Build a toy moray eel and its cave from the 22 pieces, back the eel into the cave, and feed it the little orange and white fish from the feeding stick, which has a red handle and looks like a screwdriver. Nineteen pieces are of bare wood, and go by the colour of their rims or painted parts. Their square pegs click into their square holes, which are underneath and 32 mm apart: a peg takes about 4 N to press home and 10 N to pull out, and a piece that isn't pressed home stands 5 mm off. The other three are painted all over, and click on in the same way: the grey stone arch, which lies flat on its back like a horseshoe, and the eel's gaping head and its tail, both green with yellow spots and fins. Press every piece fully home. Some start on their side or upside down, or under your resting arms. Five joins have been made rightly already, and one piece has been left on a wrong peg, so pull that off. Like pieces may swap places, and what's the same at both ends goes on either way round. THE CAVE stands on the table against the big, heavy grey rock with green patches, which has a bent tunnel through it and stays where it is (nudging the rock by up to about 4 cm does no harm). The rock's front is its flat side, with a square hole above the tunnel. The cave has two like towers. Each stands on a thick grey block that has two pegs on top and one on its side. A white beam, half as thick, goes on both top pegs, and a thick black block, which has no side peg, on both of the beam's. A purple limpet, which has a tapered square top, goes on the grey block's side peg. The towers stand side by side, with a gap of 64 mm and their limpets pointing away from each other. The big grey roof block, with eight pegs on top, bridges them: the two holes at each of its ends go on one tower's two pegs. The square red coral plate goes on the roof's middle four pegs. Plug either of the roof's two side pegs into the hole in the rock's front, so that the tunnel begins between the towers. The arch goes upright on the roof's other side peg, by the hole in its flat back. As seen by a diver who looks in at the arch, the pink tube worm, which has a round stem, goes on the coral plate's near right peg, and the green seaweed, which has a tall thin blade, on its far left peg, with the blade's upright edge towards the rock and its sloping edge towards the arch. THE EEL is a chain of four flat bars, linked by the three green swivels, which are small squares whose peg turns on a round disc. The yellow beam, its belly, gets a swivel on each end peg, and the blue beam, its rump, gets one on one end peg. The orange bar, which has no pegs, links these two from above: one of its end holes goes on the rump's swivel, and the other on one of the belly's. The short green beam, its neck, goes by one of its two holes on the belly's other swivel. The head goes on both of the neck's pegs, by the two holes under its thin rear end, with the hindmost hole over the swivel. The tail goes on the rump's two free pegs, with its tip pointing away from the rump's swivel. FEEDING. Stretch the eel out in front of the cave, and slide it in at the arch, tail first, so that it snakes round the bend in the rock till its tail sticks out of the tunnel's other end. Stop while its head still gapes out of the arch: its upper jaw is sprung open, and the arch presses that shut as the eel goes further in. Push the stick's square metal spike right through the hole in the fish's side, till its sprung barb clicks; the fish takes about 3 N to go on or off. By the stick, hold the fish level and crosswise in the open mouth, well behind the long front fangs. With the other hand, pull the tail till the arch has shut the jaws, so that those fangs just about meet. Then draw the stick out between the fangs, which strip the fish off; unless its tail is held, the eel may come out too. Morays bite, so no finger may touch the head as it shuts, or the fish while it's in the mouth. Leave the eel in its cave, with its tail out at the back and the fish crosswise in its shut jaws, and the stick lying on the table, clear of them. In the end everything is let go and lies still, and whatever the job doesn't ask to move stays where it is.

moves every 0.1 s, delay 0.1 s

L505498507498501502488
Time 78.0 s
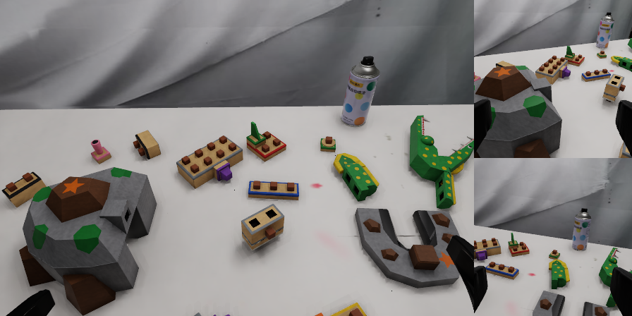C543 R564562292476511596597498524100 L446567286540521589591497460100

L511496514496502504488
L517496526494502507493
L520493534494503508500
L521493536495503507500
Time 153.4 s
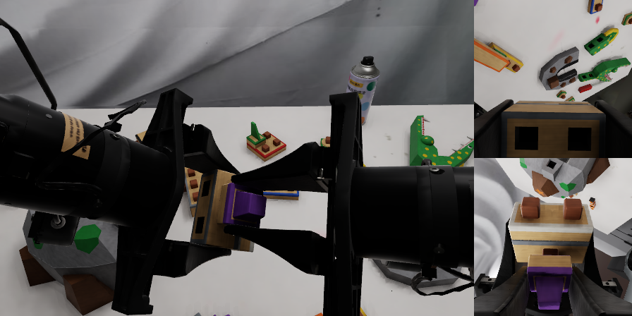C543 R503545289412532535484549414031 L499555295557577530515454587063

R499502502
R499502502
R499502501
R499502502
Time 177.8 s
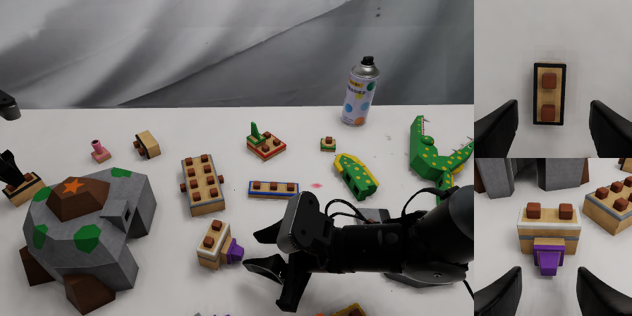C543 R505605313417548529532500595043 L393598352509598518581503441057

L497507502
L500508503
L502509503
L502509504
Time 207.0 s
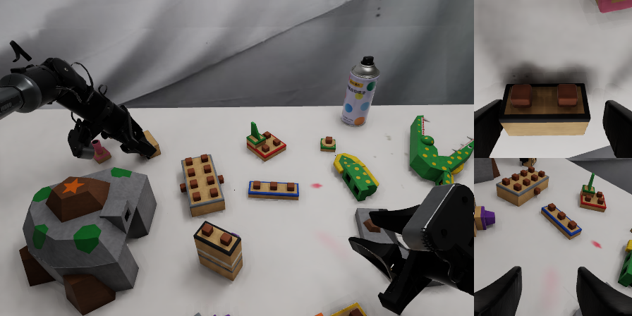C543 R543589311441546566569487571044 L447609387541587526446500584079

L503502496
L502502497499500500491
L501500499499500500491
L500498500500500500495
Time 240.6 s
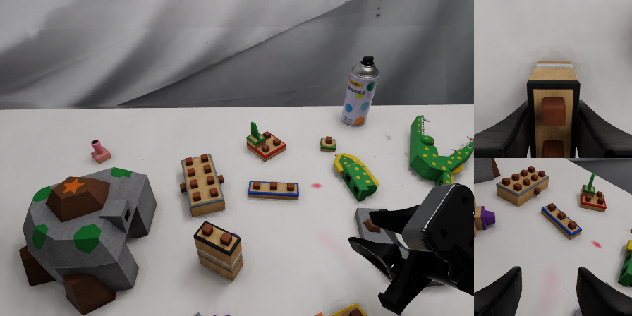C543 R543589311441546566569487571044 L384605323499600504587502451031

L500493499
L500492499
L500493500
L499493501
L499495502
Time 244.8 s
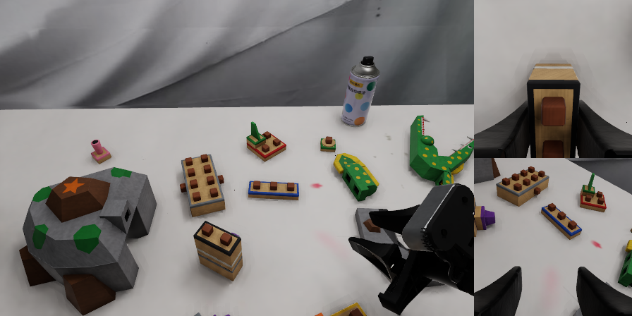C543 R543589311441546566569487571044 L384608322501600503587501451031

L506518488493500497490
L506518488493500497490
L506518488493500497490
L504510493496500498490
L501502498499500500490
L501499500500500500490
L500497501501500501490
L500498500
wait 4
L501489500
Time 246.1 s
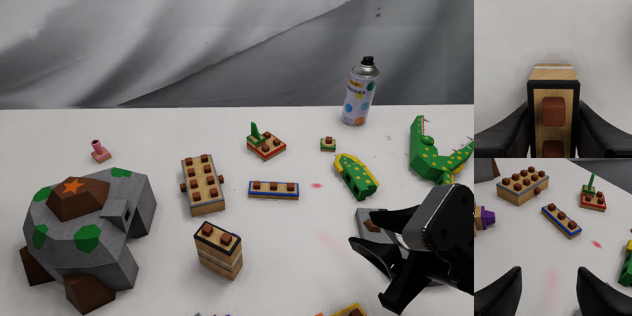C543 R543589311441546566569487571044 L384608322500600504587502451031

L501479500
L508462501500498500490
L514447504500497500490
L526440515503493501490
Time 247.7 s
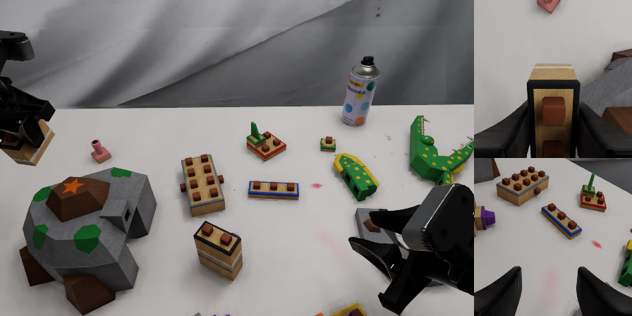C543 R543589311441546566569487571044 L423569342497596528599507485031

L532478504506494495490
L533479502505493495490
L536480499505492494490
L543479497504491493490
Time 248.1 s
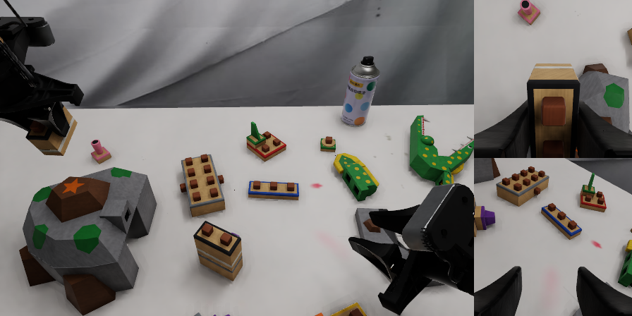C543 R543589311441546566569487571044 L435565343500595531600503493031

L533481498504494494490
L532484495503493494490
L535485491502493493490
L540486488502491492490
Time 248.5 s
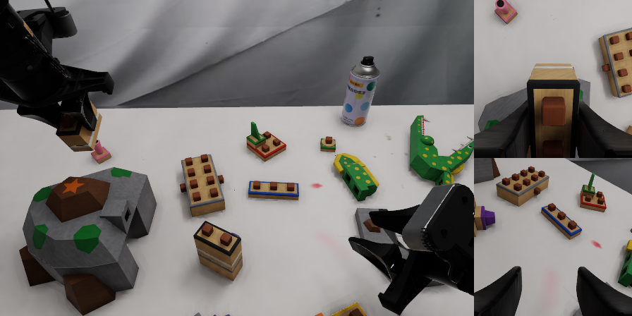C543 R543589311441546566569487571044 L448562341503594533600496502031

L532487490501494494490
L530491486500493494490
L532494482498492494490
L536496477497491493490
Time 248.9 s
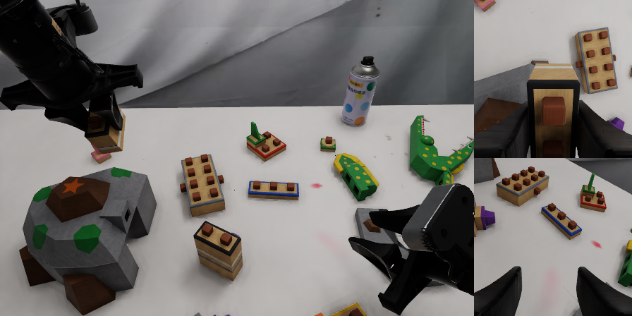C543 R543589311441546566569487571044 L459561337507594533599489511031

L528496482498493495490
L526499479497493496490
L526501475496493496490
L530503470495492495490
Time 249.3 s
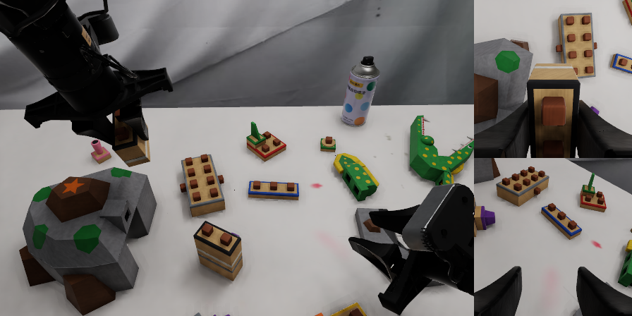C543 R543589311441546566569487571044 L468562331509595530597485518031

L523502476496494496490
L520504475495493497490
L520506471494492498490
L523508466493491498490
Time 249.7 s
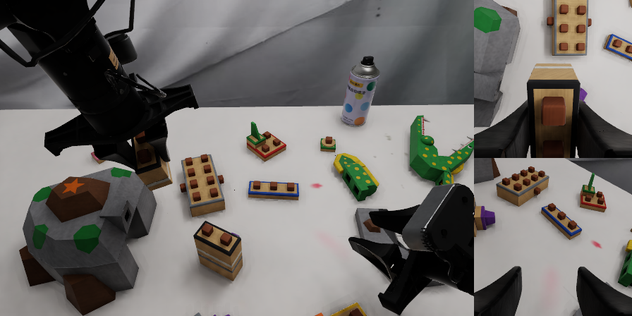C543 R543589311441546566569487571044 L475565323509596525595484526031

L518505473495493498490
L514507472495493499490
L513510469494492500490
L514512464492491501490
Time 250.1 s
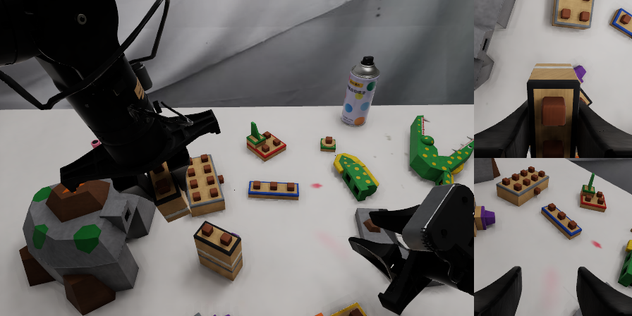C543 R543589311441546566569487571044 L481570313508598518592486536031

L511508472494493501490
L508510471494493502490
L506513467493493503490
L505517462492492504490
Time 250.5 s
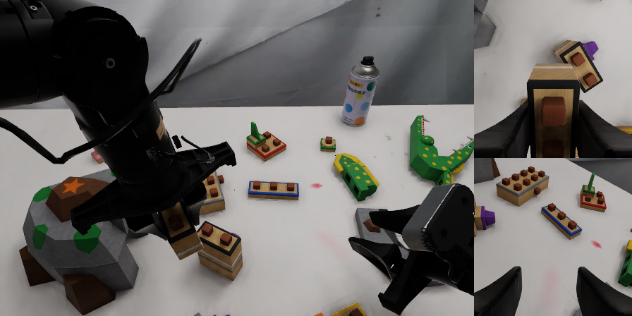C543 R543589311441546566569487571044 L485575304504599511589491544031

L504512471494493503490
L505514473496493502490
L506518472497492502490
L507521471497492502490
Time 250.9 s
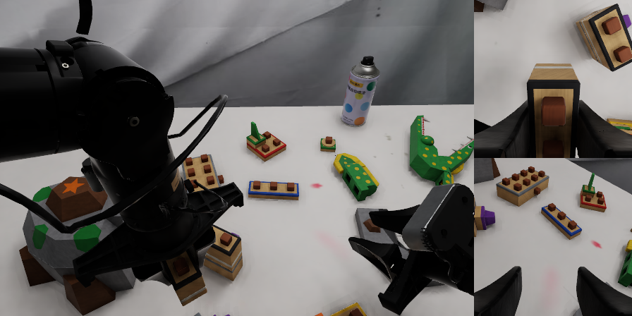C543 R543589311441546566569487571044 L485581293499600504586499551031

L507516478498493501490
L507515486499495500490
L507516490500496500490
L507517492500497500490
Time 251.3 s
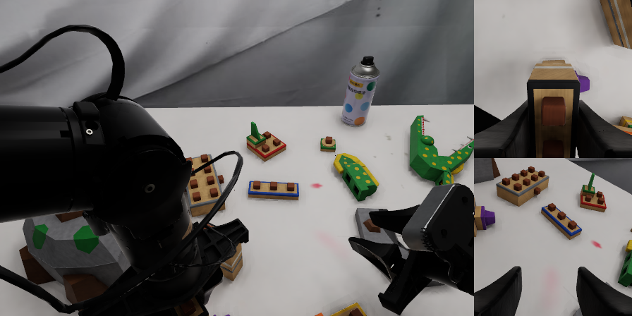C543 R543589311441546566569487571044 L487587286497600502582502557031

L506515494
L505512495500498500490
L505509496
L504508497
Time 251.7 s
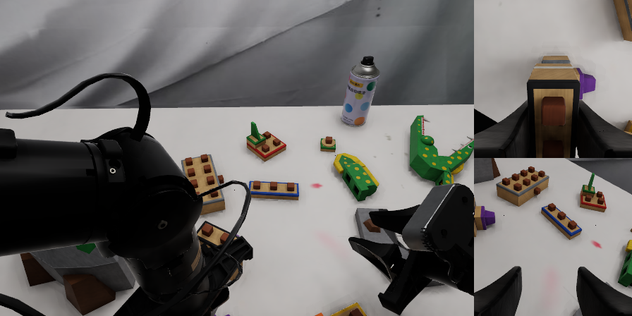C543 R543589311441546566569487571044 L488592284496600502580502559031

L503508499
L502508499
L502508500
L502505500
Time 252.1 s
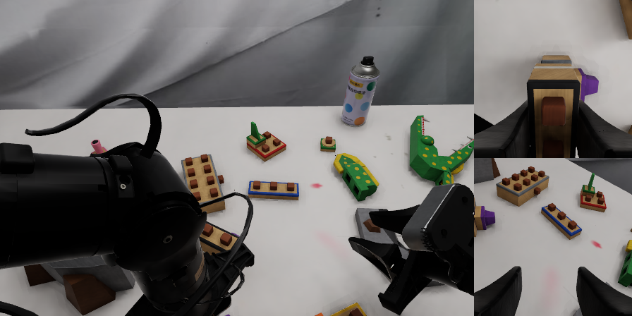C543 R543589311441546566569487571044 L488595284496600502580502560031

L503503500
L502501499
L502500499
L502500499
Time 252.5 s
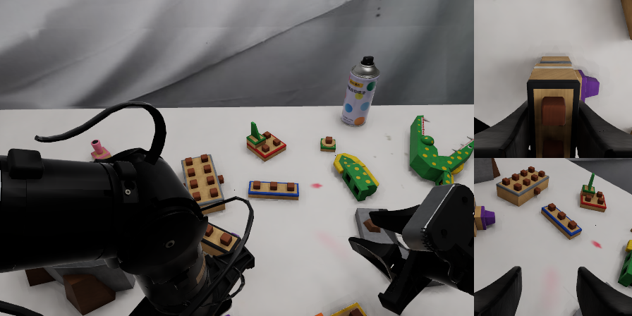C543 R543589311441546566569487571044 L488596284496600502580502560031

L502500499
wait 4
L501499501
L501499501
L501499501
L502499501500499499490
L502500501501499498490
L502500501
hold
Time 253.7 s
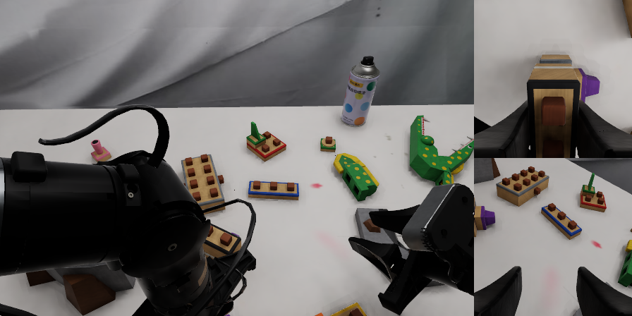C543 R543589311441546566569487571044 L489596284497600502580501560031

hold
hold
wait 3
L498500499
hold
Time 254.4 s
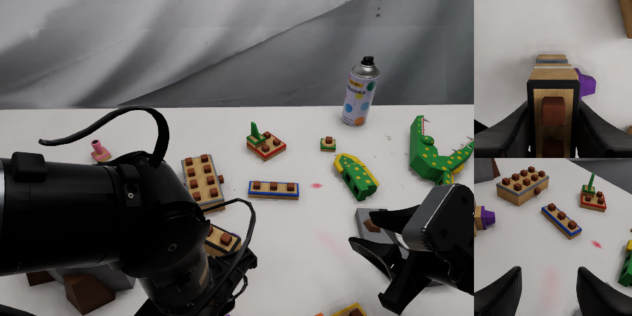C543 R543589311441546566569487571044 L489596284497600503580501561031

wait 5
L500501500
hold
L500502500
L500502500
L500502500
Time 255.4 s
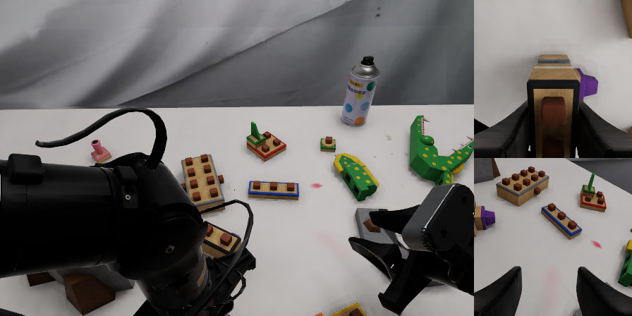C543 R543589311441546566569487571044 L489596284498600503580500561031

L500503500
L500503500
L500503500
L500504500
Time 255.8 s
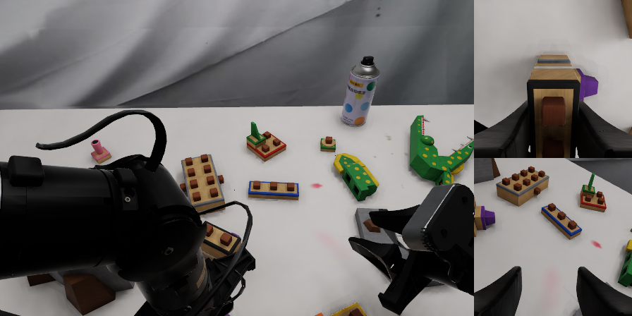C543 R543589311441546566569487571044 L489597284498600503580500561031

L500504500499501501490
L500505500
L500506500
L500506500
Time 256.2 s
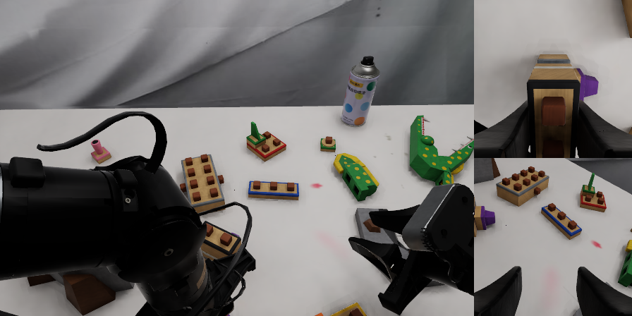C543 R543589311441546566569487571044 L489597283498600503579500561031

L500507500
L499506500
L499505500
L499504500
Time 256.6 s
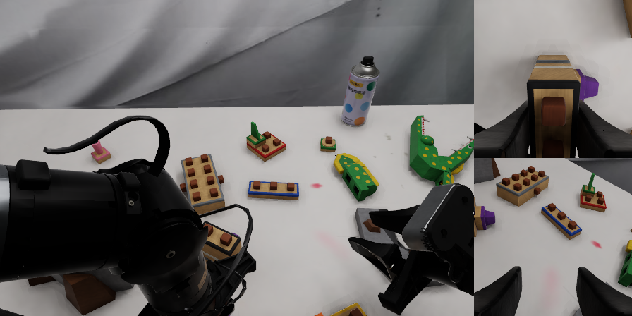C543 R543589311441546566569487571044 L489598284498600503579500561031

L499504500
L499504500
L500504500
L500502500
hold
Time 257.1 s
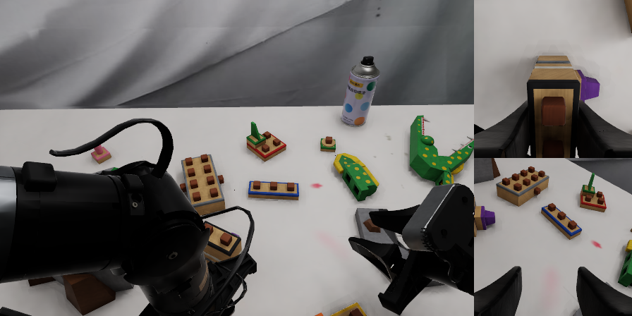C543 R543589311441546566569487571044 L489598284498600502580500560031

hold
L496508497498500503490
L492514495497500505490
L490517494496500506490
L488519493496499507490
L489516493496500507490
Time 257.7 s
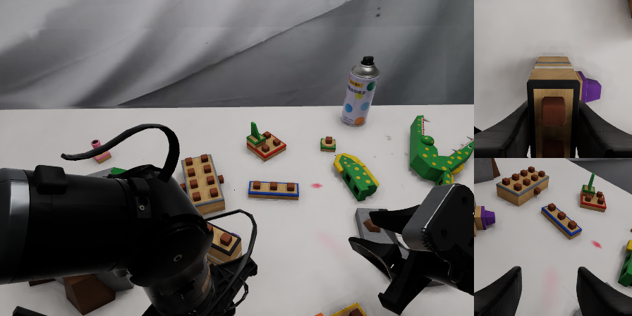C543 R543589311441546566569487571044 L489600283497600502580502560031

L490514494497500506490
L490514494497500506490
L490514494497500506490
L494508497498500503490
L498501500500500500490
L500500501501500500490
L501498501501500499490
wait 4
L499490500
L499481500
L498475502501508500490
L499470503501515500490
L500476505501521500490
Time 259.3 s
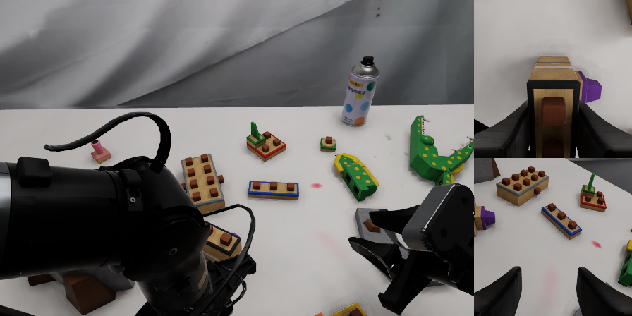C543 R543589311441546566569487571044 L488596283497600502582502557031

L499483506502523500490
L498489506502524500490
L499492506502524500490
L498492507502524501490
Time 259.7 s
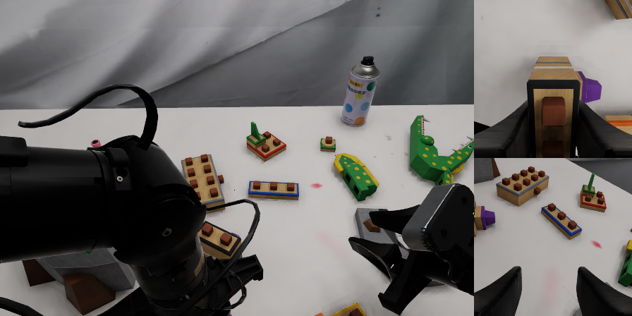C543 R543589311441546566569487571044 L488593284497600502594502534031

L498493507501524501490
L498493508501524501490
L499493508502525500490
L499494508502525500490
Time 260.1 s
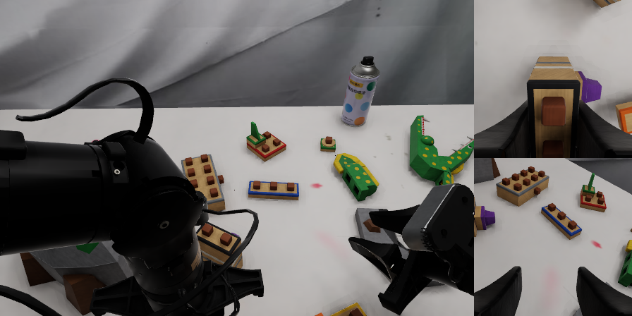C543 R543589311441546566569487571044 L487593285497600503600503504031

L499494507502524500490
L499494508502524500490
L499494508502524500490
L498494508502525500490
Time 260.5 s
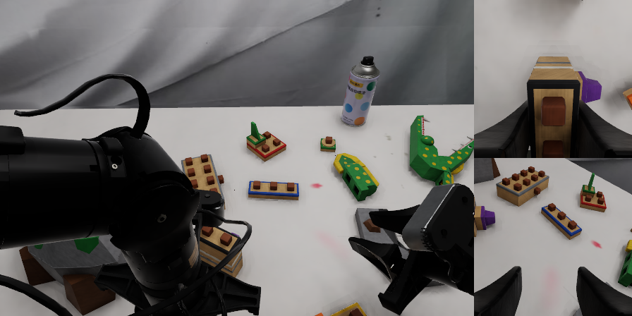C543 R543589311441546566569487571044 L487593285498600504598503480031

L498494507501525500490
L498494507501525500490
L499494507501524500490
L499494506501524500490
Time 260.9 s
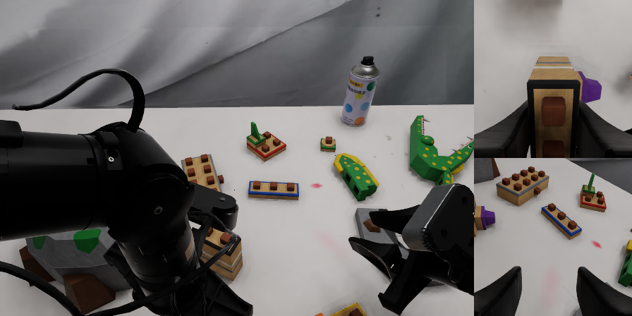C543 R543589311441546566569487571044 L486593287499600504589503454031

L499494506501524500490
L499494506502524500490
L499494506501524500490
L498495506501524500490
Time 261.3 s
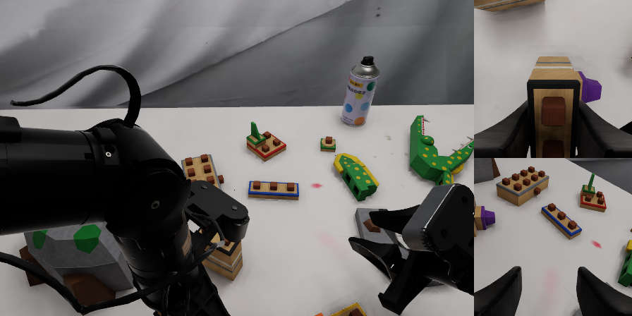C543 R543589311441546566569487571044 L485593287500600504573503432031

L498495506501524500490
L498495506501525500490
L498495506501525500490
L498495506501524500490
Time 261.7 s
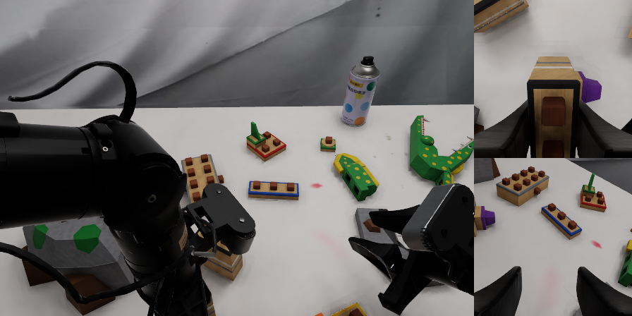C543 R543589311441546566569487571044 L484593288501600504551503414031

L498495505501524500490
L498495505501524500490
L498495505501524500490
L498495505500524500490
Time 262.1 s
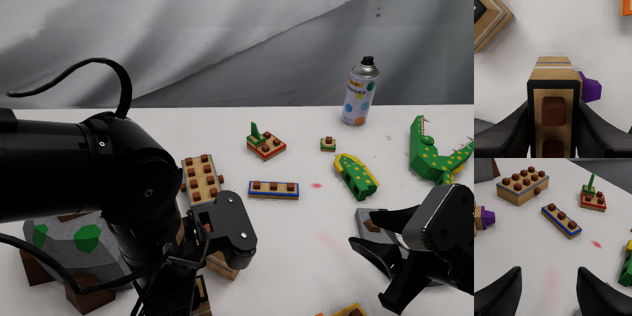C543 R543589311441546566569487571044 L483593289502600503526503403031

L498495505500524500490
L498495505500524500490
L498495504500524500490
L499495504500524500490
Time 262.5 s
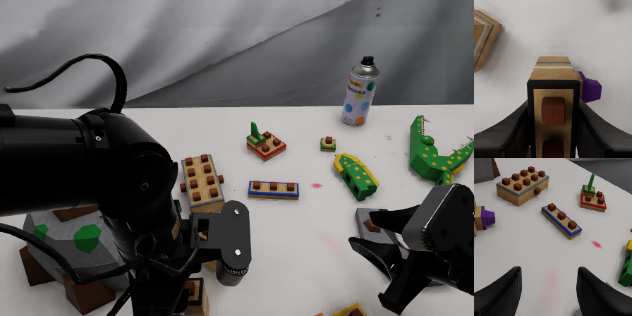C543 R543589311441546566569487571044 L482593290503600502498502400031

L499495505500524500490
L499495505500524500490
L499495505500524500490
L499498504500523500490
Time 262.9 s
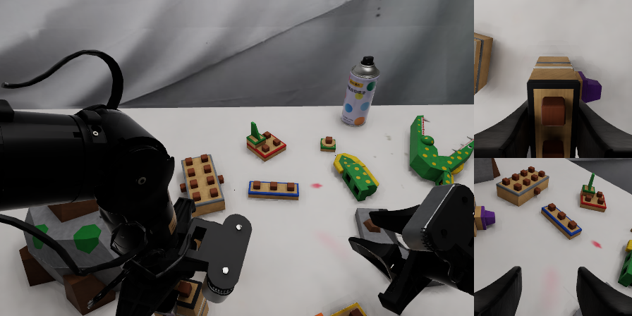C543 R543589311441546566569487571044 L481593291503600501468502405031

L499501504500523500490
L500503504500515500490
L500505503500508499490
L501506502
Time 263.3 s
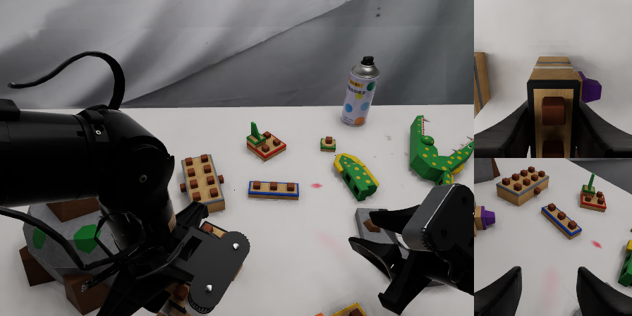C543 R543589311441546566569487571044 L480594292502600499450501413031

L501506502
L501504502
hold
hold
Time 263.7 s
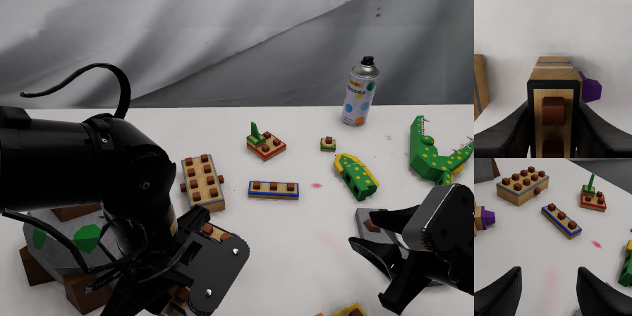C543 R543589311441546566569487571044 L480596292503600500449501414031

hold
hold
L500502500
L500505500
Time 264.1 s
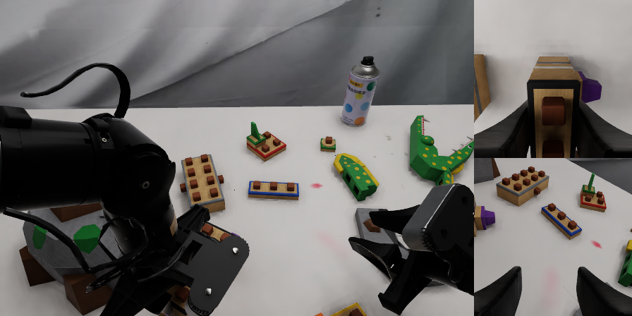C543 R543589311441546566569487571044 L480596292503600499449501414031

L500508501
L500507501
L501506501
L501506500
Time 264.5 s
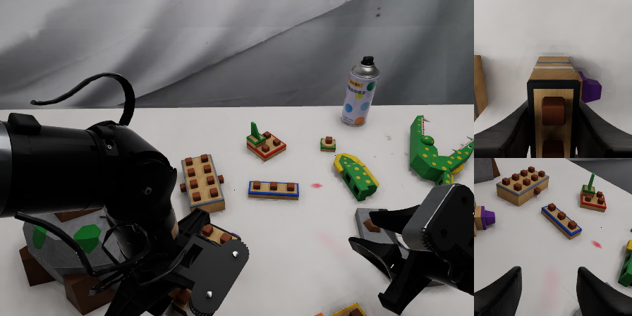C543 R543589311441546566569487571044 L480598292503600499449501414031

L501506500
L500505500
L500503500
hold
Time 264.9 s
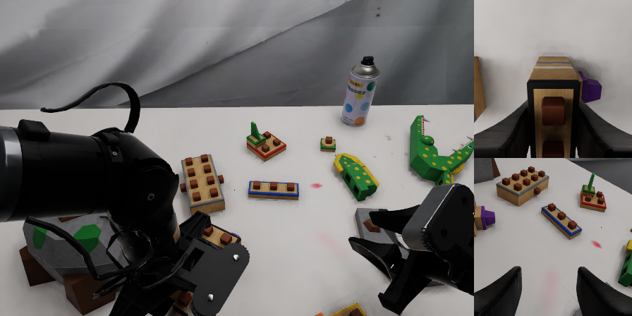C543 R543589311441546566569487571044 L480600292503600499449501414031

hold
hold
hold
L500500499500500500514
L500500499500500500513
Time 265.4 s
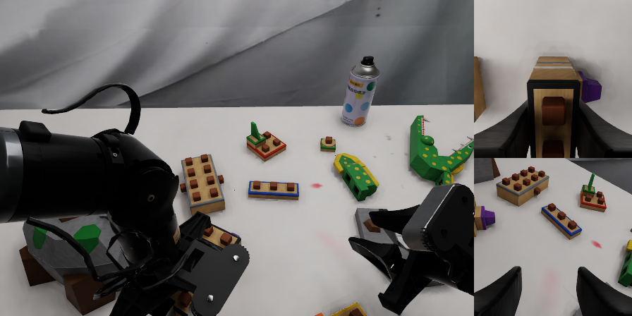C543 R543589311441546566569487571044 L480600292503600499449501414033

L500500500500500500509
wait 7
L500491500
L499481500
L500467502501497500500
